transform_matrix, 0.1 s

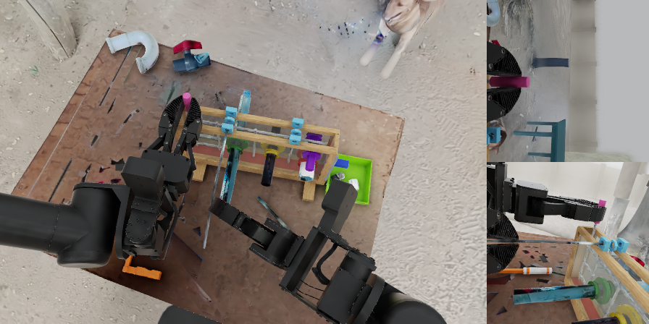R 320 118 189, 26 88 -40, 14 -44 -88, 4. L 463 239 220, 99 17 -1, 17 -99 0, 13. Camera 151 5 845, 37 15 -92, 37 -93 0
right matrix: 0.956 0.140 0.258 0.320 -0.172 -0.445 0.879 0.118 0.238 -0.885 -0.401 0.189; gripper: 0.004
left matrix: 0.014 0.169 0.986 0.463 0.000 -0.986 0.169 0.239 1.000 -0.003 -0.014 0.220; gripper: 0.013

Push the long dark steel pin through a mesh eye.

right matrix: 0.955 0.140 0.260 0.326 -0.174 -0.444 0.879 0.119 0.238 -0.885 -0.399 0.190; gripper: 0.000
left matrix: 0.012 0.169 0.986 0.463 0.001 -0.986 0.169 0.239 1.000 -0.001 -0.012 0.222; gripper: 0.000
